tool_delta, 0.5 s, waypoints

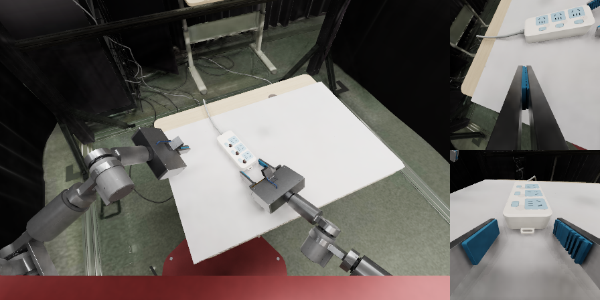R 97 667 342, -54 40 74, 81 0 59, 74. L -130 597 377, 41 73 54, 59 23 -77, 0. Base. Camera 687, 0 85 53, 100 0 0

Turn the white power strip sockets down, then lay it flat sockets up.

R518501548500500499500 L500500500500500500500 B500500500
